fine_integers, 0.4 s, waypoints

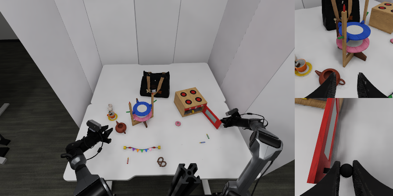R 467 -445 83, 62 35 -71, 50 -87 0, 16. L 303 305 255, 77 -46 -44, -51 -86 -1, 26. Camera -129 78 961, 68 1 -73, 0 -100 -2
46677,-44480,8327,-26422,-7007,-10976,1588,30337,30522,25464,23631,-6595,14754,2637

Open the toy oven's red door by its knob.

49673,-47758,8333,-25256,-8643,-10806,80,30310,30521,25543,23646,-6612,14626,2692
